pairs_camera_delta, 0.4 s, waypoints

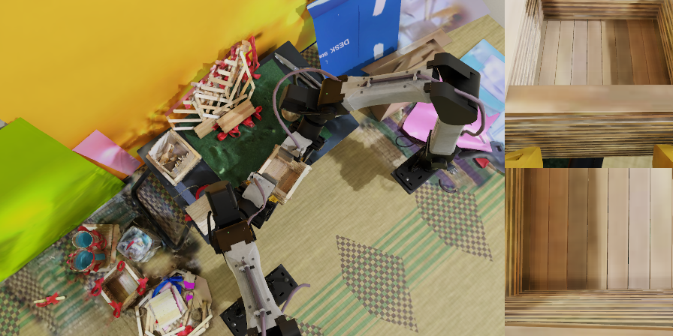R 118 -27 984, -29 72 63, -81 -53 23, 6. L 26 65 928, 44 -38 81, 82 54 -19, 48. Camera 1184, 0 -26 -96

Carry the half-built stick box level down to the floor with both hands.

R: position x=+54 y=+37 z=-36 rotation rx=-6.3 ry=-0.4 rz=+8.3 grip=+1 | L: position x=+51 y=+19 z=-6 rotation rx=-2.2 ry=+4.1 rz=+8.5 grip=-1
